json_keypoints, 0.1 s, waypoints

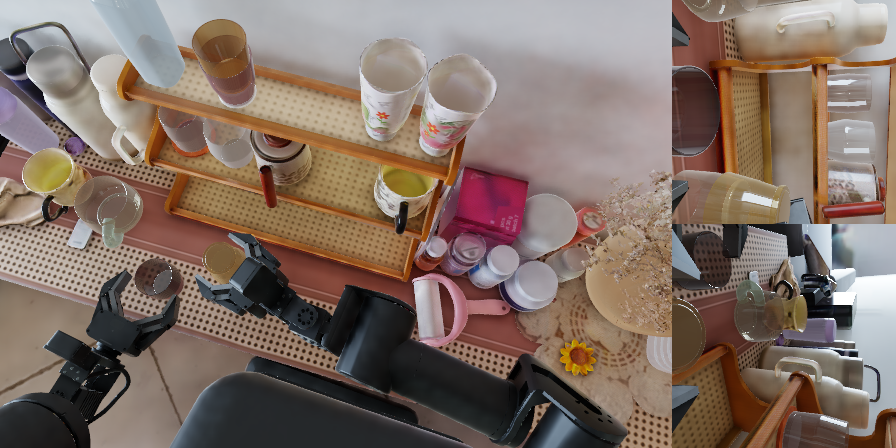R 267 252 126, 27 92 -29, 96 -28 2, 77. L 200 362 65, 98 -10 -14, -10 -99 0, 92. Camera 166 14 814, 30 10 -95, 32 -95 0
{"right": {"points": [234.1, 142.2, 161.6, 220.5, 265.8, 125.6, 313.3, 238.6, 127.2]}, "left": {"points": [81.6, 374.2, 82.1, 193.8, 306.2, 64.5, 205.6, 417.7, 65.0]}}

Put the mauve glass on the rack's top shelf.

{"right": {"points": [227.4, 81.1, 180.9, 211.1, 205.5, 145.2, 309.4, 176.9, 147.5]}, "left": {"points": [94.0, 374.2, 81.8, 206.2, 306.2, 64.0, 218.0, 417.3, 64.5]}}
